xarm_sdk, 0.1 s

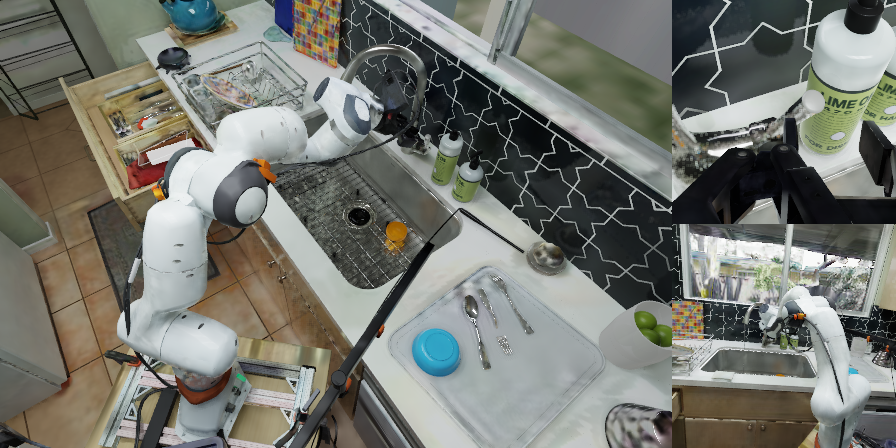R 686 -459 416, 27 -77 -58, -94 -33 0, 44. Camera -243 -364 1238, 58 9 -81, 16 -99 0
arm.set_servo_cartesian([686.1, -459.0, 416.2, -179.8, -54.9, -70.9])
arm.set_gripper_position(424)

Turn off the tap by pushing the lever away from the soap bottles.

arm.set_servo_cartesian([701.8, -462.6, 412.1, -180.6, -54.9, -68.7])
arm.set_gripper_position(421)
